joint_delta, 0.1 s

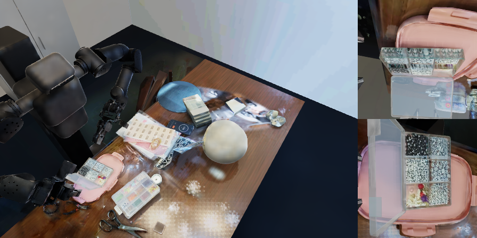R joints 5 -77 20 -141 -9 37 64, 253 -225 118, -13 40 -91, 98 16 -7, 45. L joints 28 69 -43 -137 107 11 3, 104 34 83, 17 -89 -43, 16 -41 90, 42. Camera 891 -300 1148, -36 53 -77, 82 57 1

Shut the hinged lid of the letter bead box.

R453552545453543580537499 L500500500500500500500499
